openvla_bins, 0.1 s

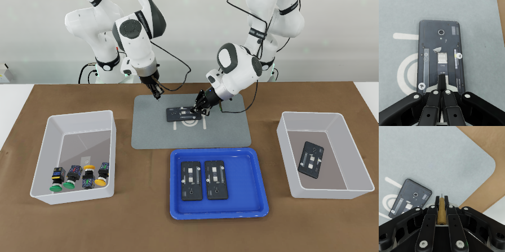R -137 -130 1031, 12 49 86, -62 -64 45, 11. L 17 -68 1067, -64 42 65, -7 -87 49, 0. Camera 853, 2 -58 -81

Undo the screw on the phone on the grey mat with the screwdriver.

133 129 129 128 131 139 0 128 128 128 128 128 128 1
